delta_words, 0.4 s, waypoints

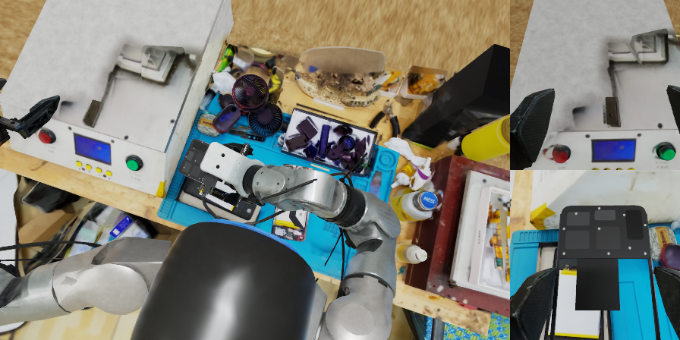R -74 592 121, -68 66 32, 40 -4 92, 71. L -330 435 198, 28 53 80, 94 0 -33, 82. Camera 702, 0 98 19, 100 0 0

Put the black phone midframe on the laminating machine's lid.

R left 66 up 64 away 72 tipnear 3 cw 5 tipleft 2 close 14 L right 0 tipaway 0
